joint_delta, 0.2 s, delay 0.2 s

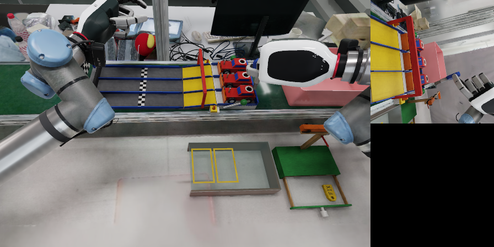R joints 69 -74 105 -9 125 -340, 640 -327 398, 61 -14 -78, 19 98 -3, 64, tips -19 100 199, -16 177 199, -17 126 121, -38 126 106, -58 118 91. L joints -52 -143 -85 27 69 24, 811 42 466, 5 -99 15, 100 5 0, 50, tips 6 103 197, 3 168 198, 8 123 121, 30 123 107, 51 116 93. Camera 183 -26 823, 52 -8 -85, -7 -100 5

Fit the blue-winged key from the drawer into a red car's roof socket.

R498517457537518494452t500499500m500500500r500500500 L500500500500500500508t500500500i500500500r500500500
